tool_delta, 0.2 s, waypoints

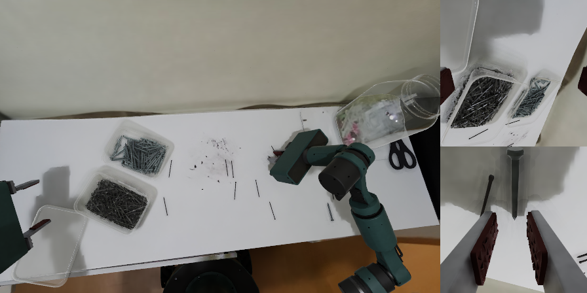R 231 669 170, -27 94 22, -63 0 -77, 19. L -350 573 25, 14 88 46, -17 -44 88, 86. Camera 697, 9 96 28, 100 -10 0

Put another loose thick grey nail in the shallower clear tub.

R501501506500500501501 L500500500
